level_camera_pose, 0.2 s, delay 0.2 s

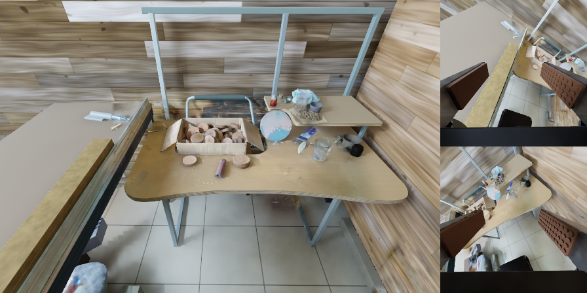R 508 254 308, 1 64 77, 85 40 -35, 75. L -528 241 307, 1 62 79, 88 -38 29, 75. Base. Head 0 37. Camera 733, 0 61 79, 100 0 0
R627563327501564577585540465075 L368560327501562579588462529075 B500500500 E500500

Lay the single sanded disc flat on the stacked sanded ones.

B520500484
